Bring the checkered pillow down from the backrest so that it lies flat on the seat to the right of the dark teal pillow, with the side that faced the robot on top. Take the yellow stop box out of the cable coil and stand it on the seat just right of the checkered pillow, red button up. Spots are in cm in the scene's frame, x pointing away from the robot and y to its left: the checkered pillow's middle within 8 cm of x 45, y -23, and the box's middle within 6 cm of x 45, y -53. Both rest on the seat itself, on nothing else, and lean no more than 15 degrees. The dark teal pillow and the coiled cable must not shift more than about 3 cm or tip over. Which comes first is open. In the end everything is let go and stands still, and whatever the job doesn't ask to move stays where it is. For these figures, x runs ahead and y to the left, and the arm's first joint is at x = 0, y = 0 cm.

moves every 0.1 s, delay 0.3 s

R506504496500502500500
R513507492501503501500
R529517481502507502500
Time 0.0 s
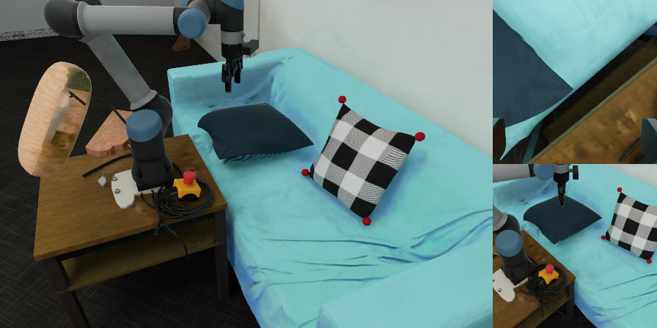C535 R486624548499600499468499405085

R540525474503509503500
R550532467504512503500
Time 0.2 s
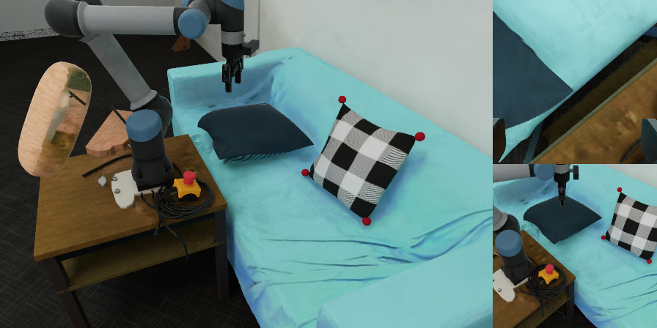C535 R488624547499600500467499406085

R551533467505512503500
R553533466505513504500
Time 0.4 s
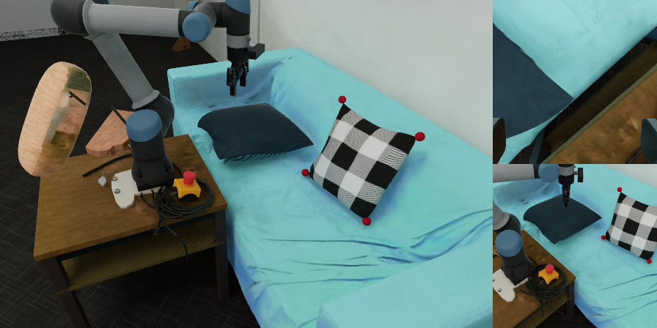C535 R491626545498600500465500407085

R553532466504513504500
R553532465504513504495
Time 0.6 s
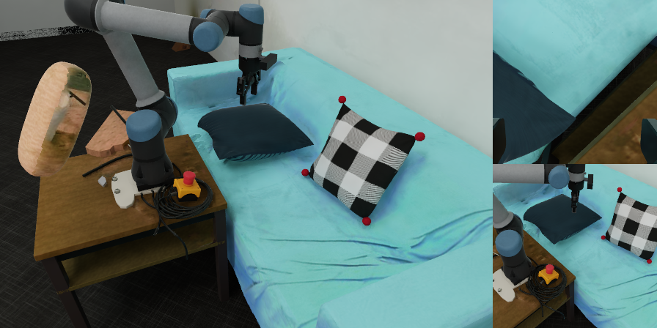C535 R502633538496600504456502410085

R553532465504513503495
R553533465504513503493
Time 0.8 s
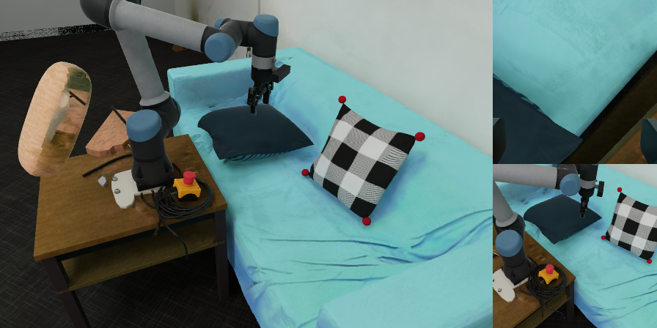C535 R512639532494600507449503414085

R553533466504513503500
R553533466504513504500
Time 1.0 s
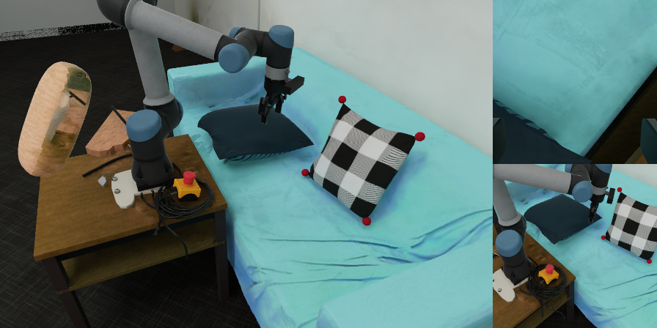C535 R522644526493599510442504419082

R553532466505513504500
R553533465505513504500
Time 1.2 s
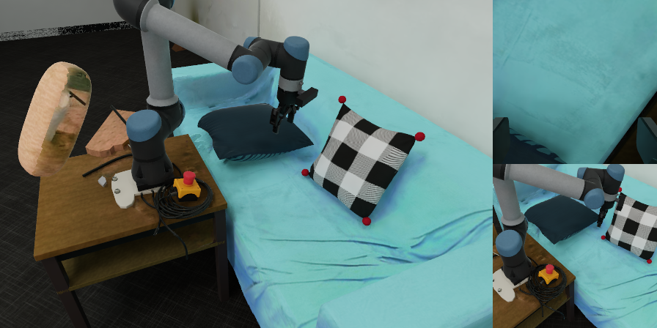C535 R532650519492599513435505424079

R553533465505513503500
R553533465504513503500
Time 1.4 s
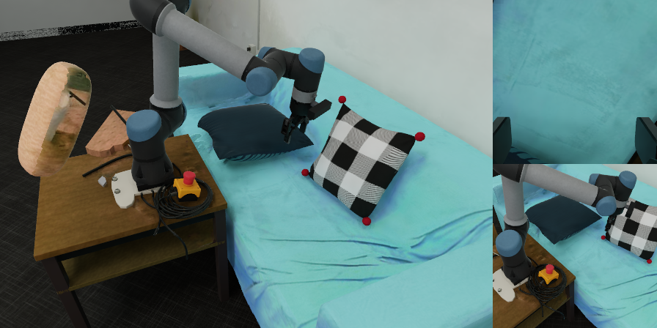C535 R542656513491598516429505430078

R553533466504513503500
R552534466504513504495
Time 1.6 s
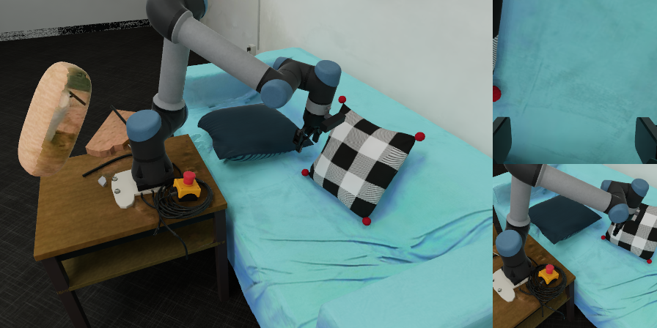C535 R552661507491598520424506436078

R552534466504513504495
R552534466505513504494
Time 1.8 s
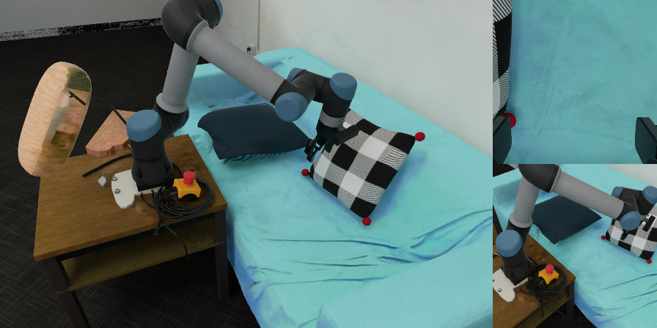C535 R562667501491597523419506442078

R552534466505513504500
R551535467505513504500
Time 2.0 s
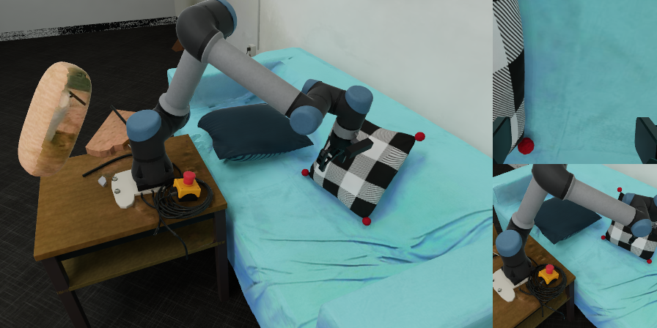C535 R572673494491596526414506449076

R550536467504513504500
R543539476505514504500
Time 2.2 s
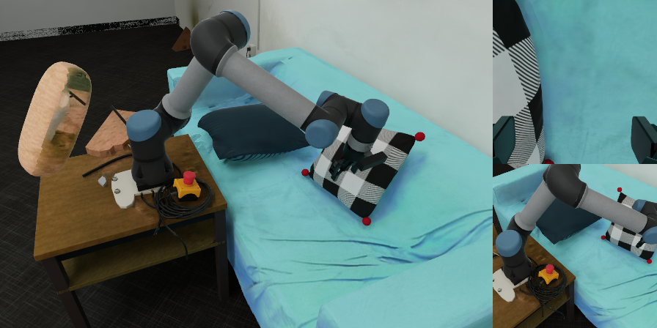C535 R582678488492595529410505457073

R536542484505514504500
R525545497505514504500
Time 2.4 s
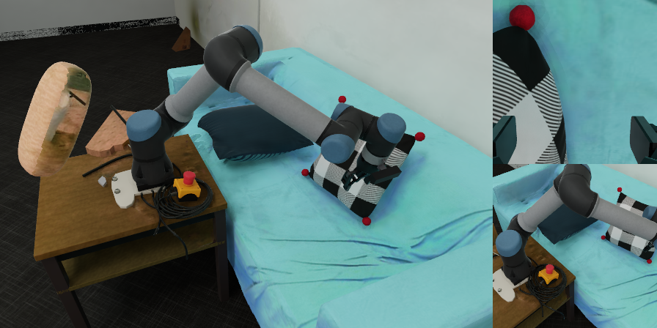C535 R592684482492594533407505464072

R519546504505514504500
R511537507504511504500
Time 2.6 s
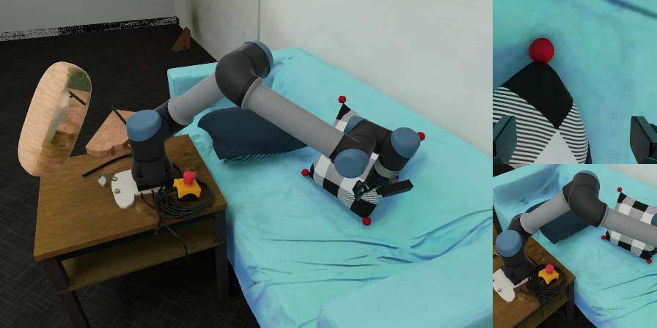C535 R600691478493593536404504473072

R508526506503507503500
R503513504501503502500
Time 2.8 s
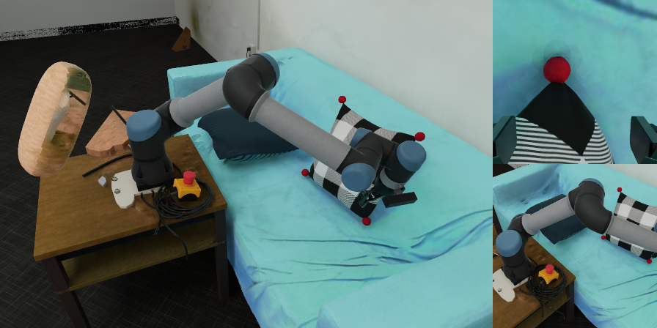C535 R605698477495592539402502481072

R500507503
R499504502
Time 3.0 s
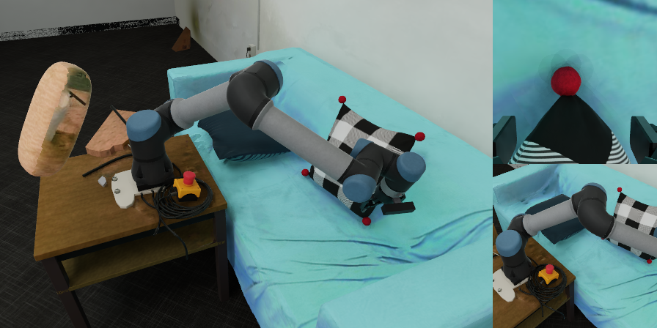C535 R607704478496591541401501488072

R498504503
R498503503
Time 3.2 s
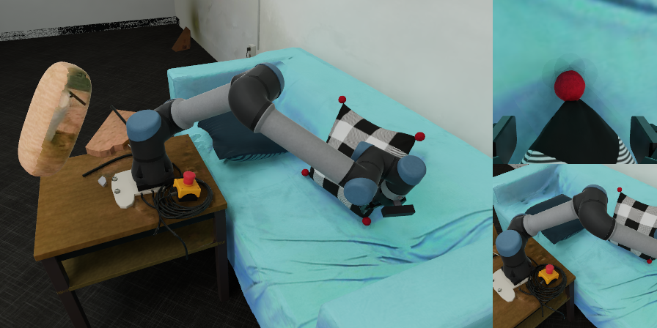C535 R608706478496591542401500490072

R499502502
hold
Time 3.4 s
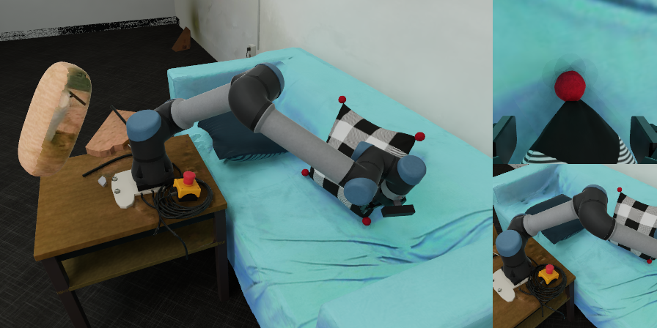C535 R608706478496591542400500490072

hold
hold
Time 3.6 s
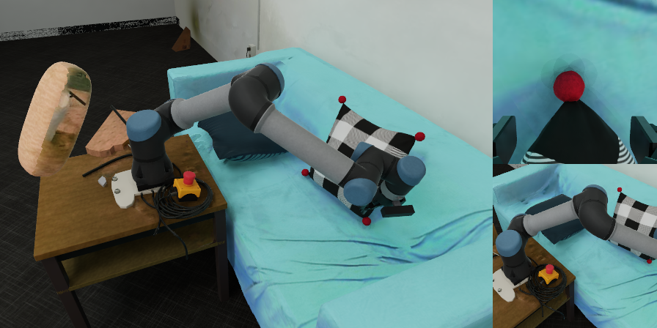C535 R608707479496591542400500490072

hold
R500507503
R500514505
R501527510500500500490
R501535513500500500490
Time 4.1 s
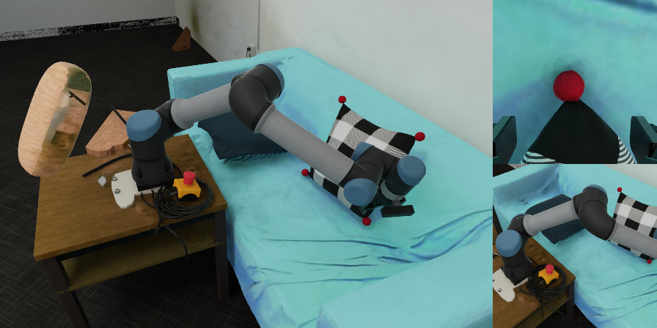C535 R608707479496591542401500490072

R500537514500500500488
R499533512
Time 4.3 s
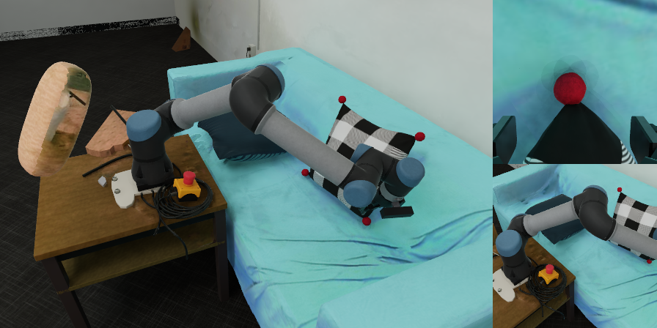C535 R608709480496591542401500490072

R498526510
R498523509
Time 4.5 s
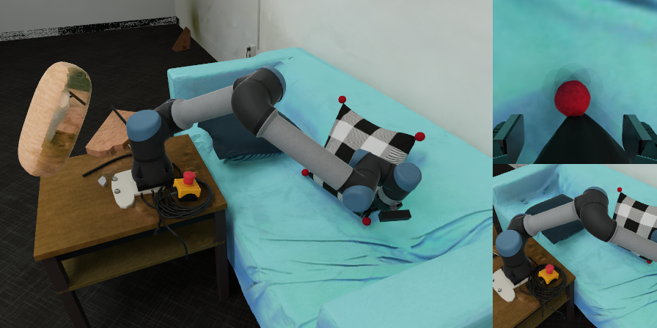C535 R609716482496591542401500490062

R498516507
R498512505
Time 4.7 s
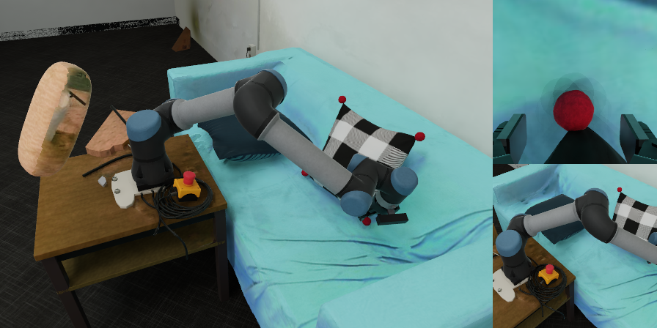C535 R609721484496591542401500490059

R498506503
R498504502
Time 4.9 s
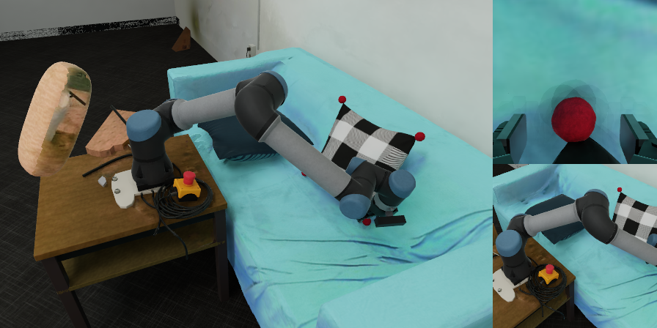C535 R609724485496591542401500490059

R499503501501500500460
R499503501501500500460
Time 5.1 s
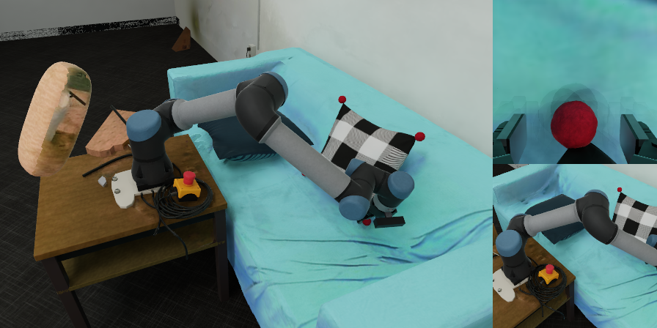C535 R609726486496591542401500490059

R499502500500500500460
R499500499500500500460
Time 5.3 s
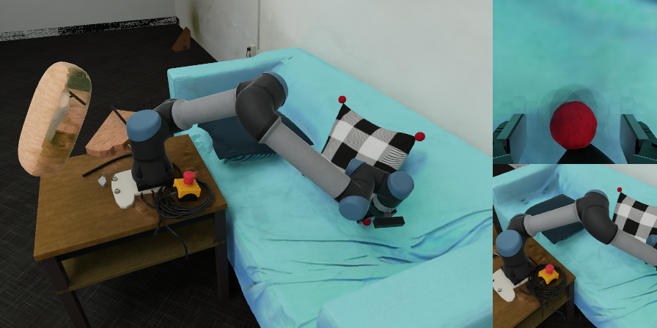C535 R608726486496591542401500490059

R500500499500500500469
R500499499500500500471
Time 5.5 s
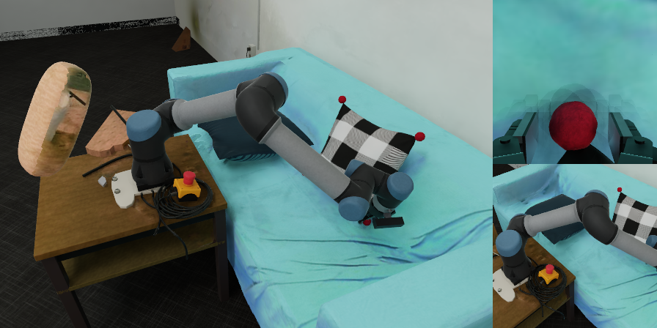C535 R608726487496590542401500490045

R500499499500500500472
R500499499500500500472
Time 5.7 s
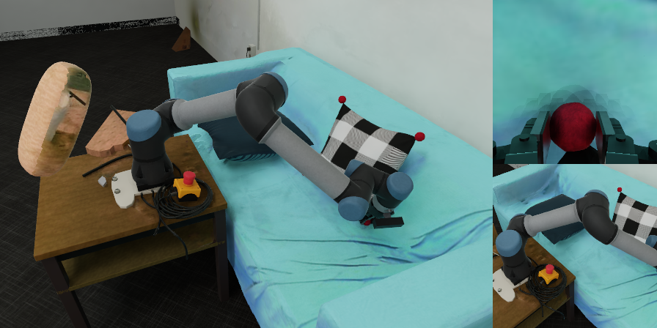C535 R608727487496591542401500490028

hold
hold
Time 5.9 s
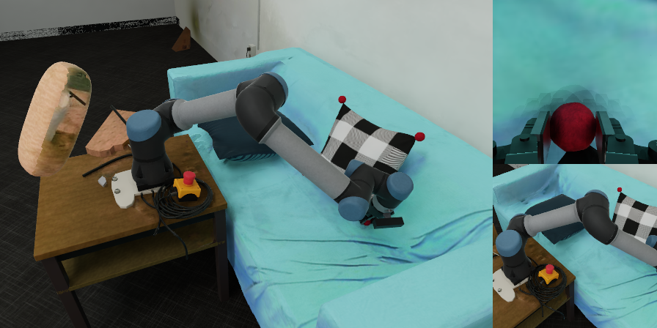C535 R608727487496591542401500490028

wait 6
R495497497499500501490
R490496495498500503490
R478494491497501507490
R471492489496501509490
R459491485494502513490
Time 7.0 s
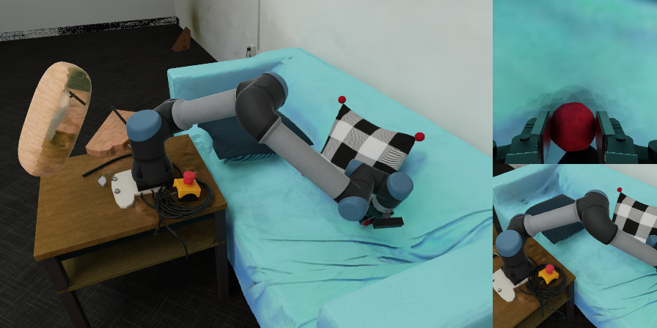C535 R607726486495591542401499490028

R453491483493502515490
R448491481492502518490
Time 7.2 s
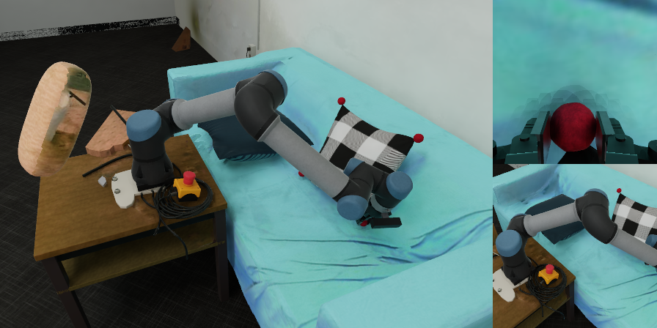C535 R603726485491591540401494490028

R448491481492502518490
R447491481491502518490
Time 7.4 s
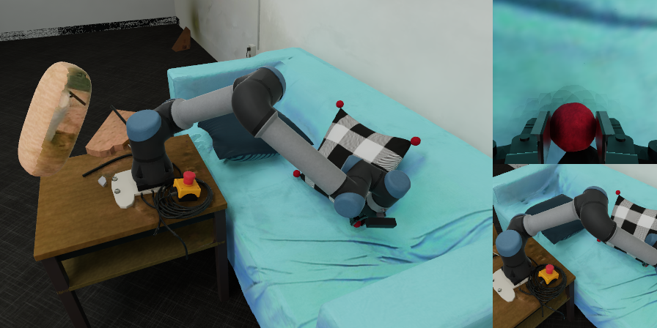C535 R595724482483592536401485492028

R447492481491503518490
R447492481491503518490
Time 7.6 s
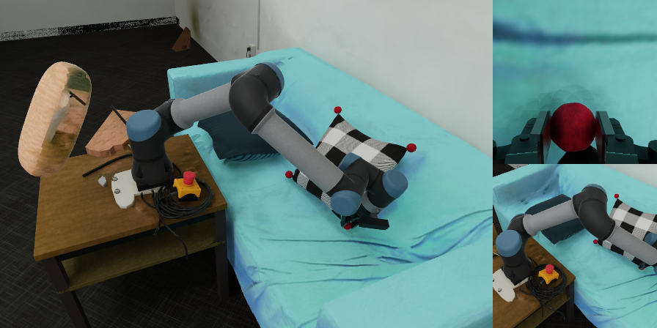C535 R586723478473591532404474494028

R447492481491503518490
R447491481492502518490
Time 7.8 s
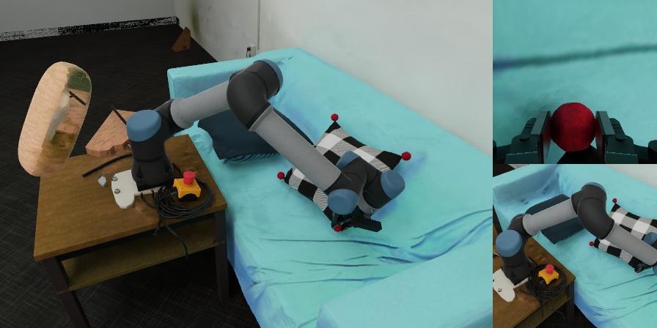C535 R576722474463589527407462497028

R447491481492502519490
R448492481492502517490
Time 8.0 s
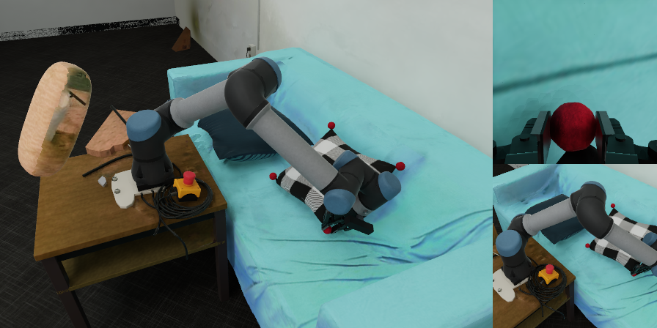C535 R569721472456586524411454500028

R448493481492502515490
R449494482494502512490
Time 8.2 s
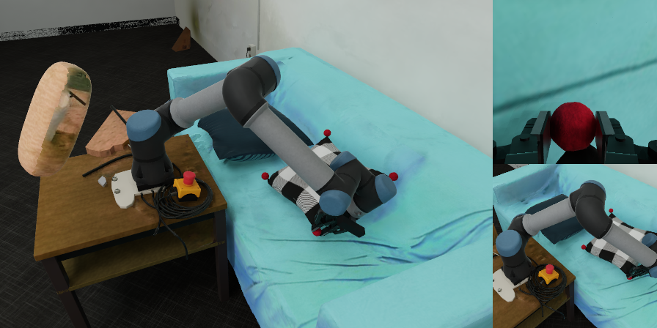C535 R557720467444580520419442505028

R449494482495502510490
R451496483497501506490
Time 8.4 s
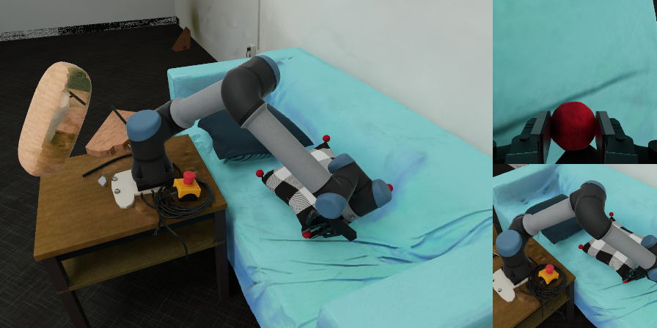C535 R547719464435575516426434509028

R452496483498500504490
R457497484
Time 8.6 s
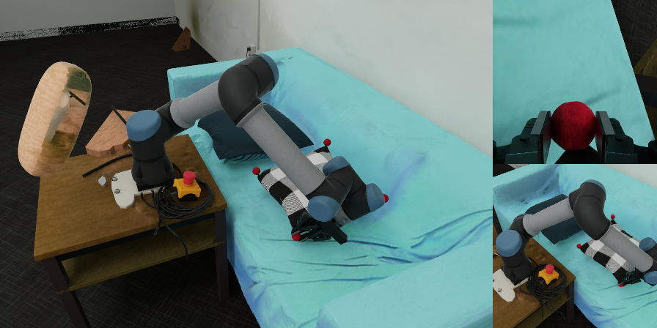C535 R538718460430570514431429512028

R461497486499500502490
R473498490
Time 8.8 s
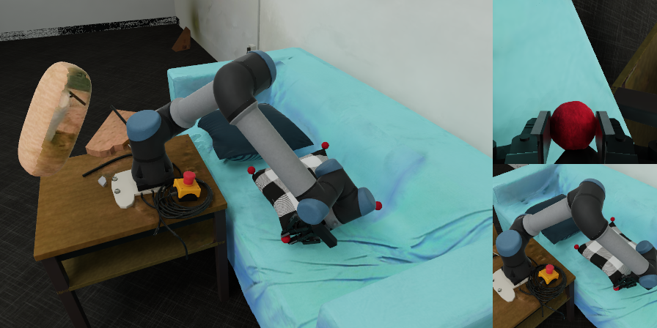C535 R529718457427568514434426514028

R481498494
R492499498499500500532
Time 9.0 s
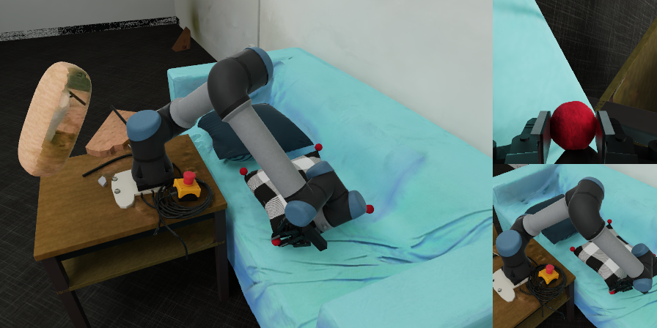C535 R522717454426566513435425514028

R496499500499500500532
R499499500500500500532
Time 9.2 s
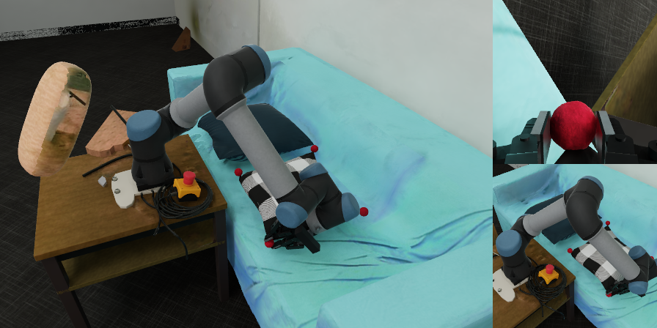C535 R517717452426566513436425515028

R499499501500500500524
R499499501500500500513
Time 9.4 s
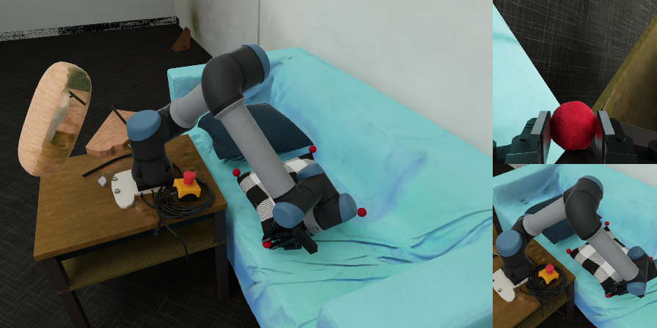C535 R515717452426566513436425515032

hold
hold
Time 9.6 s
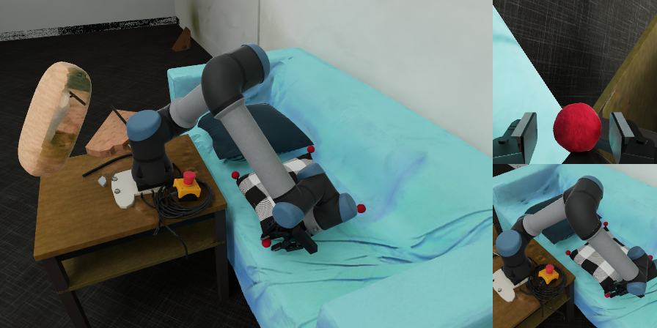C535 R515717451426566513436425515052

hold
hold
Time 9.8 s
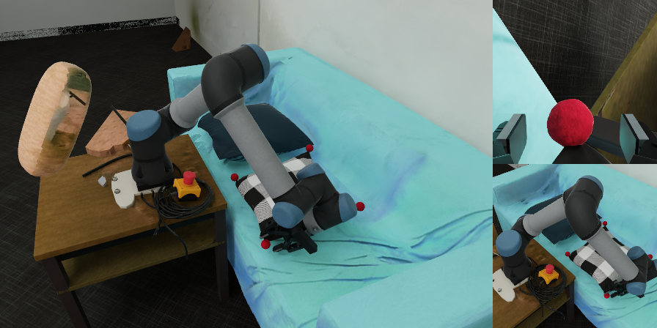C535 R515717452426566513436425515060

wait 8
R505496499
R510492498
R516481498501499499500
R520473498502498499500
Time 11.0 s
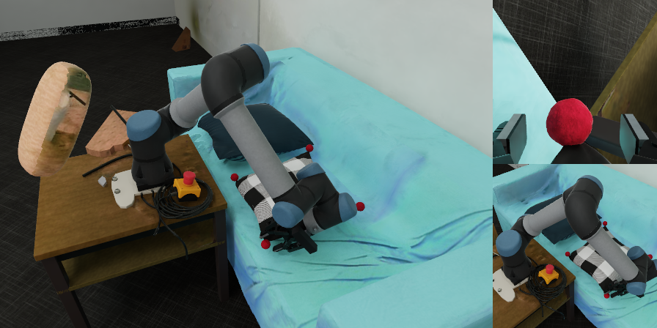C535 R515717452426566513436425515060

R505459505506492495500
R489451511509488492500
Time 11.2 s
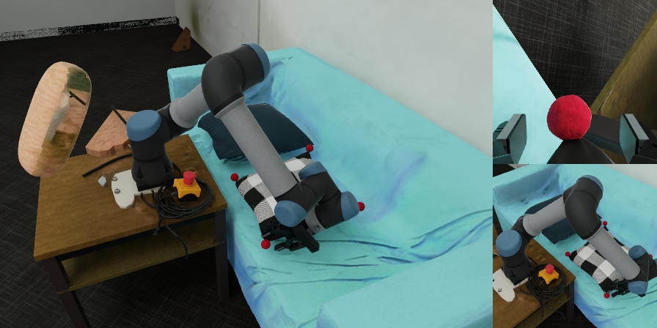C535 R517715451426566513436425515060

R471444518512483488500
R466445520513482488500
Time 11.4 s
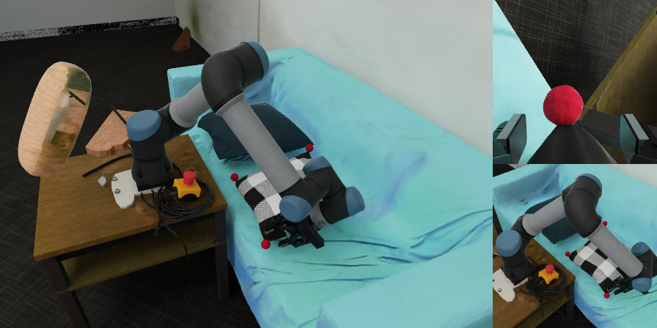C535 R520709452426566513435425512060

R459448523514481488500
R457452524514481488500
